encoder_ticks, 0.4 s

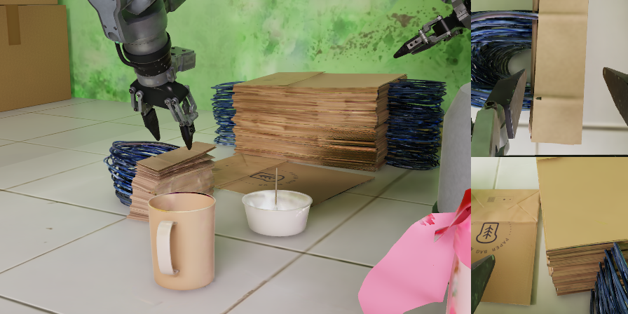R joints -113 71 28 123 12 -15 2, 308 -210 236, 81 14 -57, 17 -99 0, 101. L joints 46 -42 6 -77 3 8 52, 459 250 121, 24 -46 -85, -96 -23 -14, 60. Camera -311 948 341, 65 -72 -23, -74 -67 0
757,2861,2369,3452,2187,1881,2069,101,2576,1569,2121,1171,2082,2142,2636,60

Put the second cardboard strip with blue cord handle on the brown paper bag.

757,2861,2369,3452,2187,1881,2069,101,2537,1554,2143,1225,2097,2091,2672,59
